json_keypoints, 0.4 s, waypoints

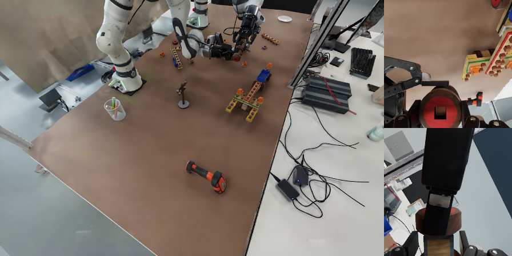R 603 -154 217, 98 -3 19, -18 -47 86, 54. L 601 -125 234, 9 -76 -64, 98 -4 18, 51. Camera 821 -1087 765, -29 48 -83, 87 49 -2
{"right": {"points": [485.3, -150.4, 195.1, 609.8, -136.7, 185.4, 596.6, -171.6, 249.2]}, "left": {"points": [590.5, -33.5, 311.3, 636.1, -126.2, 240.5, 565.9, -123.5, 227.7]}}

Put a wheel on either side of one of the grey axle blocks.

{"right": {"points": [485.4, -153.0, 196.7, 609.9, -139.9, 187.7, 596.2, -174.8, 251.6]}, "left": {"points": [591.0, -34.0, 310.8, 616.6, -126.1, 236.7, 586.2, -125.0, 231.2]}}
